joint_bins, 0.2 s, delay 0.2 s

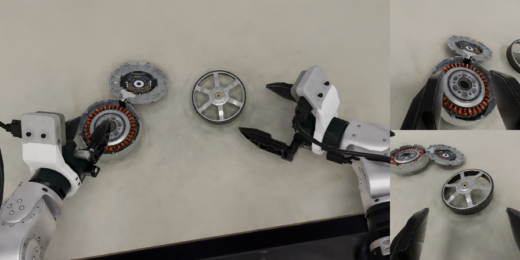R joints -34 -24 0 37 12 5 58, 393 -104 54, 59 77 -26, 78 -62 -5, 83. L joints -18 21 8 -7 -29 46 -17, 386 143 74, 86 -39 -34, -32 -91 25, 44. Camera 70 30 692, 43 -5 -90, -11 -99 0

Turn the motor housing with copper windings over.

128 128 128 128 128 128 128 255 116 123 128 127 130 150 150 69
